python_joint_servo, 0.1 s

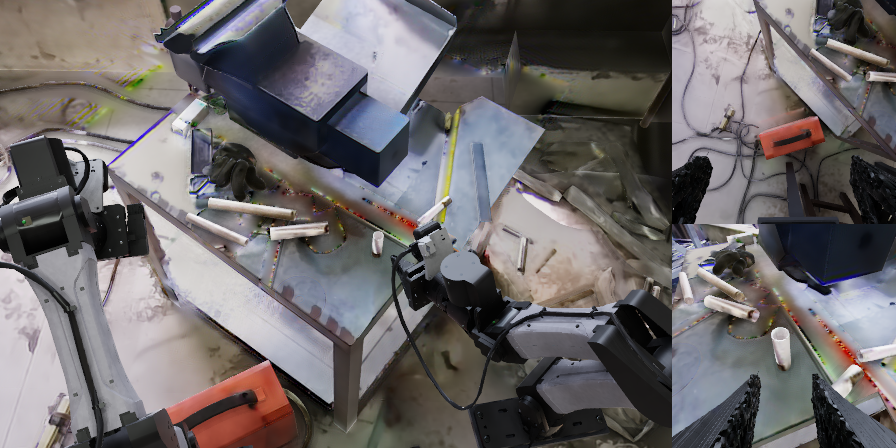R joints 35 69 10 34 9 8, 282 -120 87, 84 38 -40, 38 -92 -6, 38. L joints 12 76 98 -85 6 11, 269 321 301, 46 0 -89, -1 -100 -1, 94. Camera -249 88 1106, 51 -9 -85, -17 -98 0
right.servo_j([0.615, 1.199, 0.181, 0.599, 0.161, 0.148])
right.gripper.move(0.038)
left.servo_j([0.203, 1.327, 1.708, -1.477, 0.097, 0.188])
left.gripper.move(0.094)

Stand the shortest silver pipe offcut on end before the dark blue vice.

right.servo_j([0.552, 1.019, 0.314, 0.105, 0.083, 0.310])
right.gripper.move(0.039)
